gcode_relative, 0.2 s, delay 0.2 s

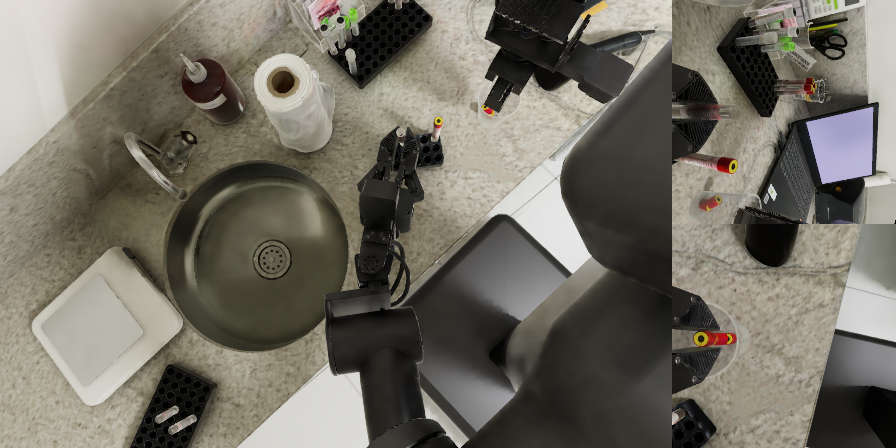R 268 -196 84, 1 0 -100, -26 97 0, 15. L 327 -37 90, 56 -76 -34, -80 -60 3, 12. Camera 139 145 873, 20 -1 -98, -67 -73 -13

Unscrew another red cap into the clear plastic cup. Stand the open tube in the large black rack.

T1 G91 G1 X0.0 Y0.2 Z0.7 A0.0 B-0.2 C-0.1 S28.0
T2 G91 G1 X0.0 Y0.0 Z0.0 A0.0 B0.0 C0.0 S0.0
